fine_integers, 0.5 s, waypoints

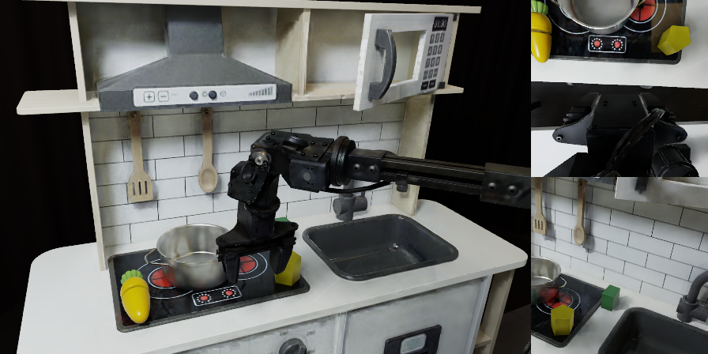R 235 141 103, 22 -3 -97, -3 -100 2, 53. Camera -183 337 398, 84 -41 -36, -43 -90 3
23492,14130,10275,30967,-376,3491,5300

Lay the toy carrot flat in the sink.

32926,26663,6126,30883,-605,5160,5300
